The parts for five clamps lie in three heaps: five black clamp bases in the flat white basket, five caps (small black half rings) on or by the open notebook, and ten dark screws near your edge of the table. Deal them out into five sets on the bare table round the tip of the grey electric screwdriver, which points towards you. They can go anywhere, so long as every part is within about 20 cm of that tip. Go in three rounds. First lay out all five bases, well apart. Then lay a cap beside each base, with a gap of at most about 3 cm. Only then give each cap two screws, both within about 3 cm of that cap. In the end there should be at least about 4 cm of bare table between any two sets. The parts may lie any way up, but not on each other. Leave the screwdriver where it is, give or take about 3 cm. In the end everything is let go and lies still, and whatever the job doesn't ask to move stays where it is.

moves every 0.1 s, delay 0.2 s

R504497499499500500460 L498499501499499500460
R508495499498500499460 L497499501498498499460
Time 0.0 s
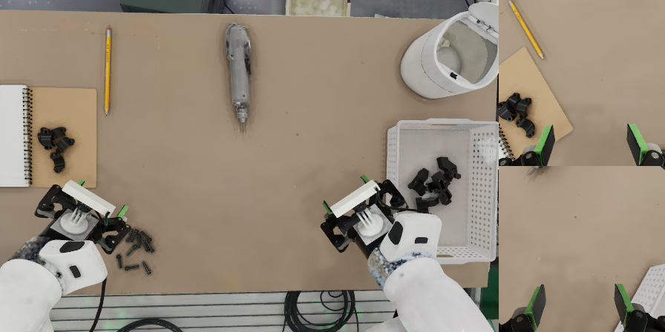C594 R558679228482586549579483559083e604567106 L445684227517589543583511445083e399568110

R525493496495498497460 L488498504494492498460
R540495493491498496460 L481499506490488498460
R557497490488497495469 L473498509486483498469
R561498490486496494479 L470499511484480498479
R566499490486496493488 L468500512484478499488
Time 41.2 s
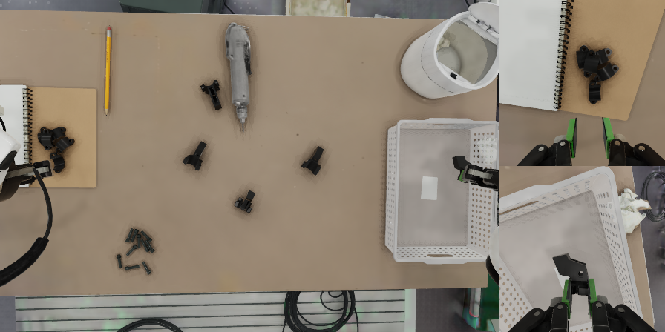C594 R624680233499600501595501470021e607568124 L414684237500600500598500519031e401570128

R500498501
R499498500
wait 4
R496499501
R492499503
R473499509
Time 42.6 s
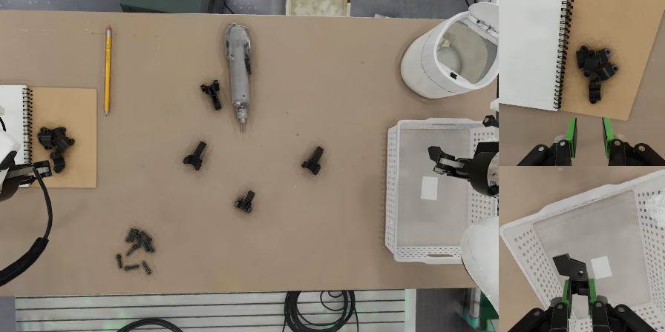C594 R604676239500600500595500470021e604569126 L414684237500600500598500519031e401570128

R437500524
R437500524
R437502524
R436503524
R437517525
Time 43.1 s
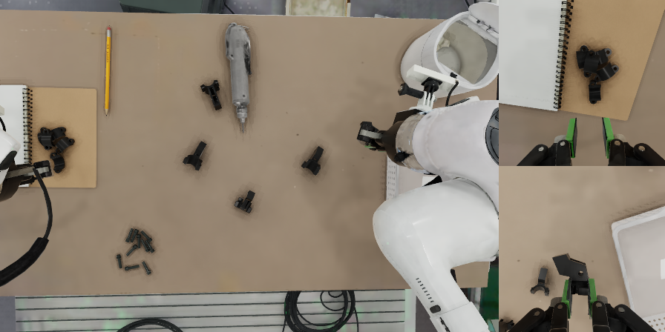C594 R569676251499600500595501470021e597574140 L414684237500600500598500519031e401570128

R438528525
R450537521
R461536518
R481527509
R492522504
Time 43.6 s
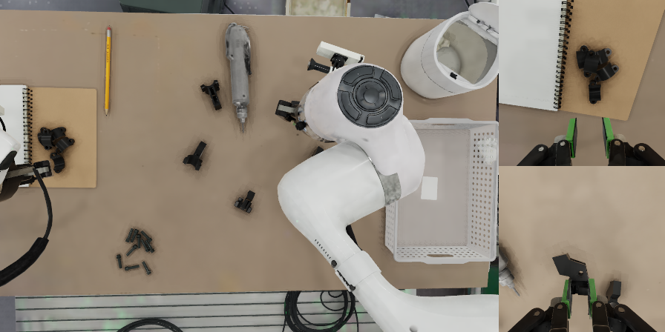C594 R539689262500600500595500470021e587586157 L414684237500600500598500519031e401570128

R500511502
R500505501
R500502501500500500514
R500502501500500500512
R500501501500500500512
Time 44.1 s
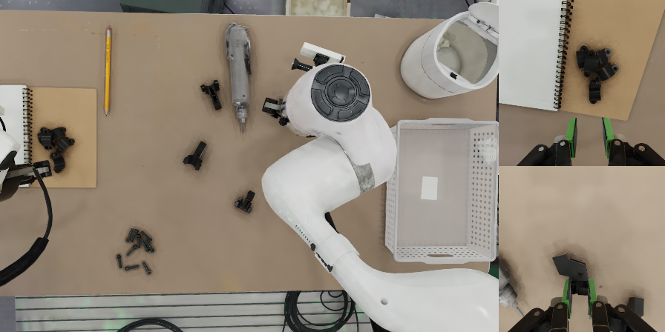C594 R535696263500600500595500470021e585590162 L414684237500600500598500519031e401570128

R499501501500500500506
hold
hold
hold
hold
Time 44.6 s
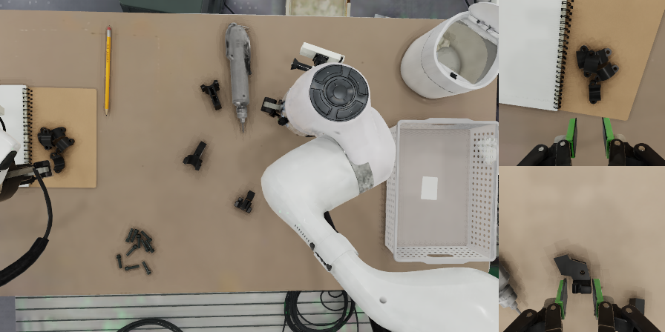C594 R535697263500600500595500470033e585590162 L414684237500600500598500519031e401570129

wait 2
R501494499 L503509505
R501487499 L506519511
R511465494500500500540 L507532512
R520449489500500500540 L505536508
R538449478500500501540 L501530502
R548462471499500501538 L500523500
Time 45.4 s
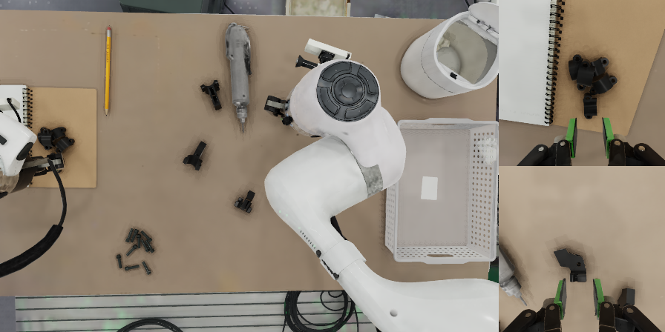C594 R538688263501600500595499469040e586587158 L416693241500600500598500519031e402572135

R556486468500500501530 L500513500
R555496468500499501521 L501507501
R555503467501499501512 L501502501500500500469
R555501468 L500500501500500500469
R555500468 L500500501500500500472
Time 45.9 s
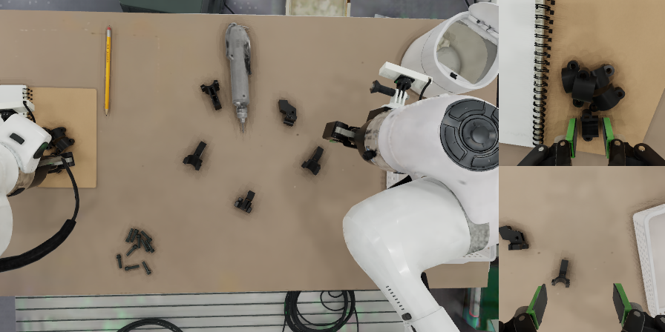C594 R564674248501600499595499469081e596573139 L416702241500600500598500519030e403574140

R555501468 L500500501500500500480
R555501469 L500495500500500500481
R555500469 L500489500500500500481
R547500473 L500474499
R540501477 L500463499
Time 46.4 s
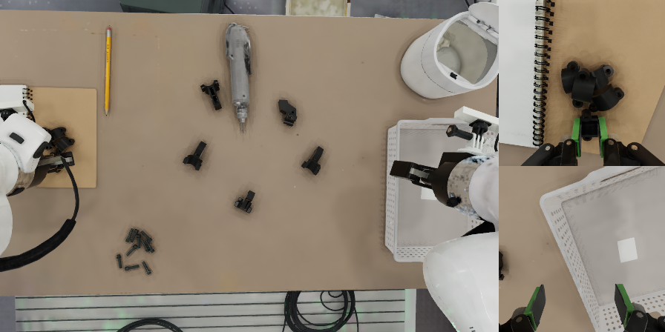C594 R594674232500600500595500469083e603568120 L416701241500600500598500519020e403574140

R523501486 L500469499
R512501493 L500483499
R502500498 L500497500
hold
hold
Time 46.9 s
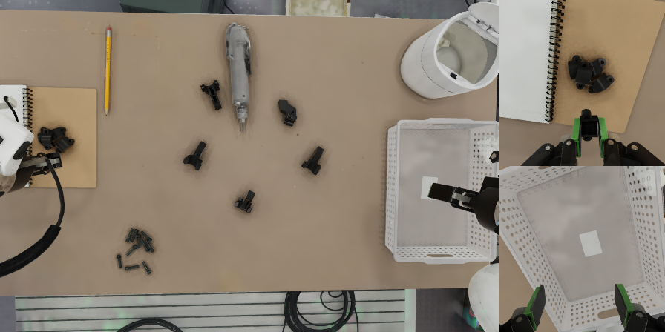C594 R609674224500600500595500469083e606567111 L416689241501600500598499519020e402572134

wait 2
L503500500
L507500501
L525500503500503500490
L540500505500504500490
L557501507500505500490
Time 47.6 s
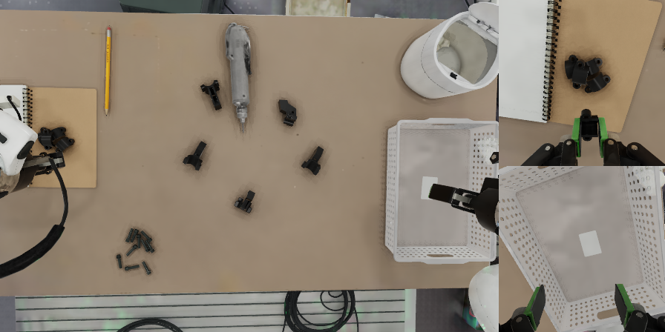C594 R609674224500600500595500470083e606567111 L419689241500600500598500518020e403572134

L561501509500505500490
L564500510500505500490
L564500510500505500490
L563500510501505500490
L563501510501505500490
